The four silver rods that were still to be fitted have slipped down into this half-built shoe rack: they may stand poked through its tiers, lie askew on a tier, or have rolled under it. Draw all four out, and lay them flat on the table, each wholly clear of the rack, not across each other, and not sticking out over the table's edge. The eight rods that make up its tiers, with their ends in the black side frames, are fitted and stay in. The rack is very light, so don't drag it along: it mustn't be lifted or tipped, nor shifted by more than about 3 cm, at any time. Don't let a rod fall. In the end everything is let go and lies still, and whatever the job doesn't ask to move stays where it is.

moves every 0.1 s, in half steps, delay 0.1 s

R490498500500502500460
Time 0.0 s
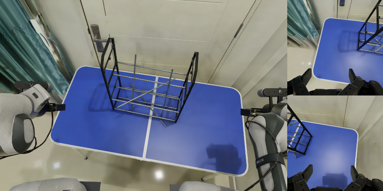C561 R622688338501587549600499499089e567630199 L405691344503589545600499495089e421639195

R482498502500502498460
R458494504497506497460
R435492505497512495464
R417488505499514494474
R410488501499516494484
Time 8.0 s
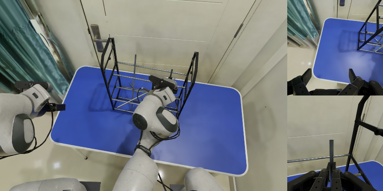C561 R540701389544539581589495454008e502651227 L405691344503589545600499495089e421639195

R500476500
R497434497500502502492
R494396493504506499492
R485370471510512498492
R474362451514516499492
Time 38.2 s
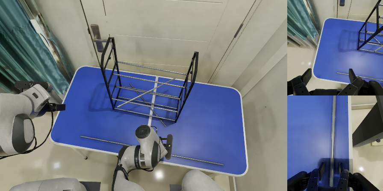C561 R532782312532595494482500402040e506654214 L405691344503589545600499496089e420639195

R505498497
R505498497
R505498497
R505498497
R505498497
R505486497500502502500 L507500504496504501460
R505474497501504506500 L514502509492508502460
R505446503503514514500 L534508514489516505460
R504422507505520519500 L553514522486524510463
R502424500500522518500 L553514522484524510473
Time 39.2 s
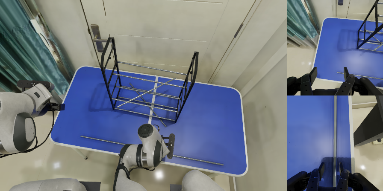C561 R534778314529596496478503402040e507653214 L407692345503590544600500492063e420638196

R505420497496526519500 L557518522486526510482
R509418496496530517500 L557522522488526511491
R510420498496530517500e526476490 L554522520490526511500
R514422507494536520500 L563526522493530512500
R522422515495540522500 L572530526495534514500
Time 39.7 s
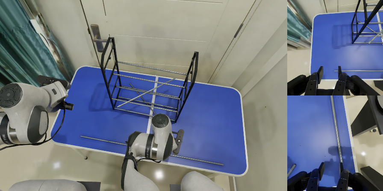C561 R535763318514599495463501407040e512648213 L417696347504593537597505477040e415631203

R526432533495544524500 L579536529497536515500
R530442546495548524500 L583540530497538515500
R526466556501550520500 L583544530497538515500
R514484560503552520500 L583546528499538515500
R503508565511550520500 L581548528499538515500
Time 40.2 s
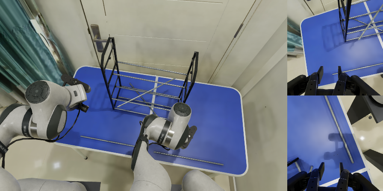C561 R542754326499600497441497419040e511644220 L432703351504594534589512457040e412626211

R500526570519548518500 L581550528502538516500
R503542565523540517500 L579552529504538516500
R510550559522534515500 L577552529504538516500
R510542543517524512500e497484556 L574556528506538515500
R509532531513516511500e499486548 L574558528507538513500
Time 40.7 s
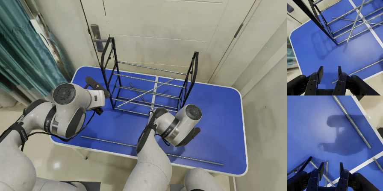C561 R545758339490599513423500437040e508641231 L447712355504594535576520438040e412619222

R502518518508510508500 L574560528507538513500
R496510509503504505500 L572564528507536513500
R490506502 L568564527507534513500
R488504501 L564558528507530511500
R488504501 L553548524506524509500
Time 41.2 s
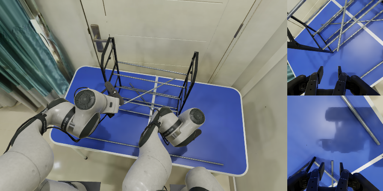C561 R547761342488598518419501441040e507641236 L460723359505592538560528425040e415615235

R488504501 L543538527504518507500
R488504501 L535528527504514507500
R490502500 L527522527504510507500
R490502500 L524518525503508505500
R490502502 L520516522501506506500
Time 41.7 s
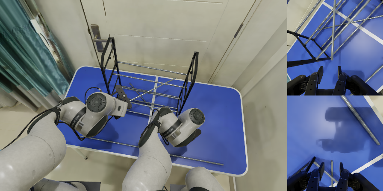C561 R547761342488598518419501441040e507641236 L468729362505592539550532419040e420613245

R490502502 L517512519
R490502502 L515510519
R492502502 L517510519503502503500
R492500502 L517510519
R492500502 L514508515503502503500
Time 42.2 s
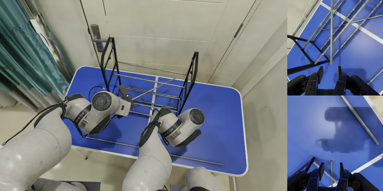C561 R547762342488598518419501441040e508640236 L470732364504592539547533418040e422612249

R493500504 L509506512
R493500504 L504504509
R495500503 L502500510
R495500503 L502500508
R495500503 L502498508
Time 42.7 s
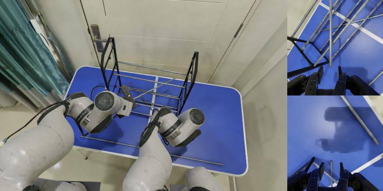C561 R547762342487598518419501441040e508640236 L471733365503592539546533418040e423612251

R495500503 L502500508
R495500503 L502500508
R495500503 L502500508
R495500503 L502500508
R497498503 L501500506
R497498503 L503500505
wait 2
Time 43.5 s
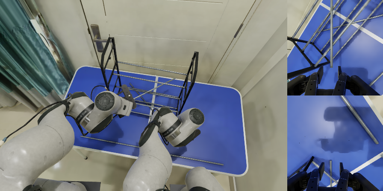C561 R546762342487597518419500441040e508640236 L472733365503592540546534418040e423612252

hold
hold
hold
L503522514
L506544525
L510560533
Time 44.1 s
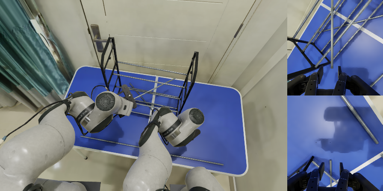C561 R546762342487597518419500441040e508640236 L472733366503591541546535418040e423612254

L513570536
L514562532
L512552526
L510532518
L507514511
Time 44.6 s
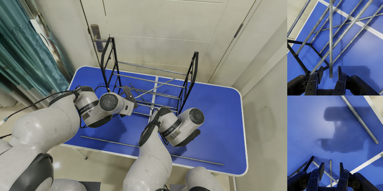C561 R546762342487597518419500441040e508640236 L473744371503591540545535418040e425613267

L505502505
L502496501
L500496500500500500460
L498496500500500500460
L498496500500500500463
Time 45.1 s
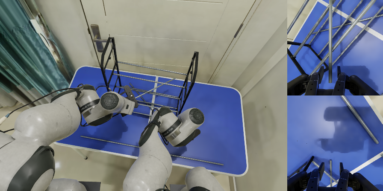C561 R546762342487597518419500441040e508640236 L474746372504592540546534418032e425614271

L498498499500500500472
L498498499500500500482
L498498499500500500491
L498498499500500500491
L498498499500500500491
L498498499
L498498499
L498498499
hold
L494490493
L491482488500502498491
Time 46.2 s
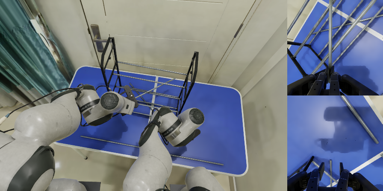C561 R546762342487597518419500441040e508640236 L474745372504592540546534418008e425614271

L477478471501504494491
L464476451500506492491
L445472431496508493491
L434466419494510493492
L427456417487510499492
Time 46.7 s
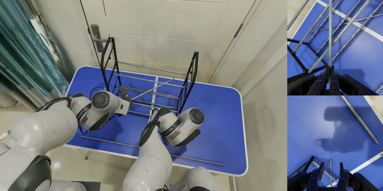C561 R546762342487597518419500441040e508640236 L469743368509593537546529416008e423613264

L425450417481510505492
L447458432483508506492
L447458441481506505492
L440464438477506506492
L453476449480506503492
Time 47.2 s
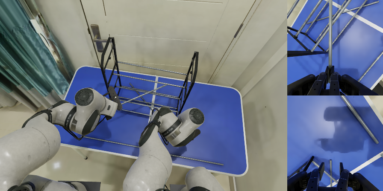C561 R546762342487597518419500441040e508640236 L457736359509596528543522412008e416612248

L448476453482506500492
L443478450482508500492
L430480449479508499492
L422482449479508497492
L417484454481506496492
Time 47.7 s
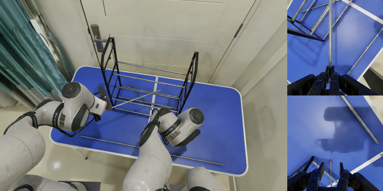C561 R546762342487597518419500441040e508640236 L444733353507598517540513409008e412613241

L414488457481506496492
L412490459483506496492
L413492461483506496492
L411492462485506497492
L409492462487506497492
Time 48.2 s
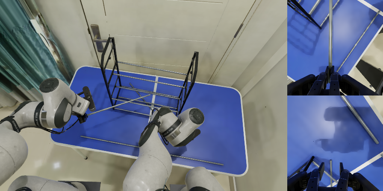C561 R546762342487597518419500441040e508640236 L428732348511599507539502408008e408615236

L407492463489506498492
L407492463492506500492
L406494461492506500492
L408496458492506502492
L410500460492506502492
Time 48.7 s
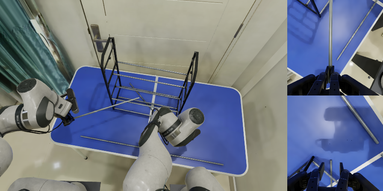C561 R546762342487597518419500441040e508640236 L411732344514599503538498407008e407616232

L419502462492504502492
L434502466493504504492
L445502468493504504492
L454502472493504504492
L461502472493504504492
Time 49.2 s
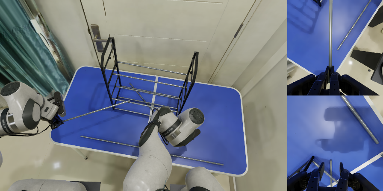C561 R546762342487597518419500441040e508640236 L399733340514599502538496407008e407616231

L463502476493504504492
L468502477493504504492
L472502478493504504492
L472502478493504504492
L472504478493504506492
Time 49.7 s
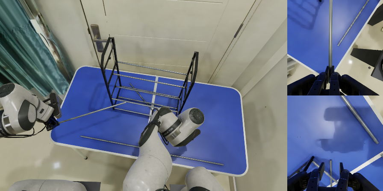C561 R546762342487597518419500441040e508640236 L394734338513599502538496408008e407616230

L470504478493504506492
L477504481493504504492
L483504481493504504492
L486504483493504504492
L488504484493504504492
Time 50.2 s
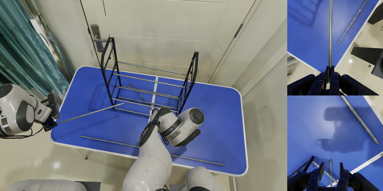C561 R546762342487597518419500441040e508640236 L391734337512599501538497408008e407616230

L488504484493502504492
L488504484492502502492
L488504484492502502492
L490504484492502502492
L490502484493504504492
L490502484493504504492
L490502484493504504492
L490502484493504504492
L490502484493504504492
L491502488494502501492
L494500493
L496498499
L496498501
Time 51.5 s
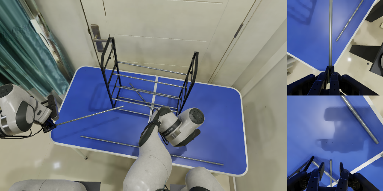C561 R546762342487597518419500441040e508640236 L391734335511599499537495407008e407616230

L496498501
L496498501
L496498501
L496498501
hold
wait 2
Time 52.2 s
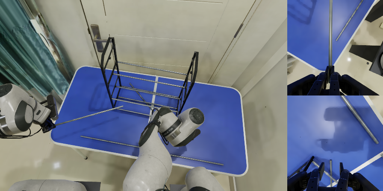C561 R546762342487597518419500441040e508640236 L390734335511599498537494407008e407616230

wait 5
L494502499
L485504495499500502492
L460512489499498504492
L441520483498496509492
L421528480496494511492
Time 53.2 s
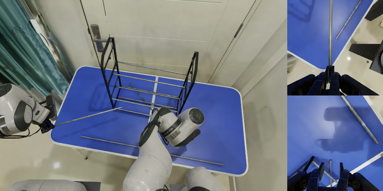C561 R546762342487597518419500441040e508640236 L387735334510599497537494407008e407616231

L411534478499492513492
L408540485499490513492
L408546487501488512492
L422552500505480511492
L433558514506472509492
